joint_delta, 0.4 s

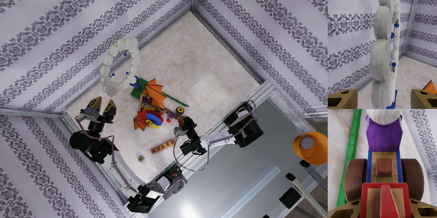R joints 78 118 65 -38 71 28, 220 -5 59, 92 -19 -33, 20 -50 84, 31. L joints 11 105 86 17 66 -5, 501 227 347, 55 -83 -2, -83 -55 10, 47. Camera 259 98 950, 9 -6 -99, -65 -76 -1

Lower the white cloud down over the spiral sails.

R485411421647410455469 L500500500500500500501
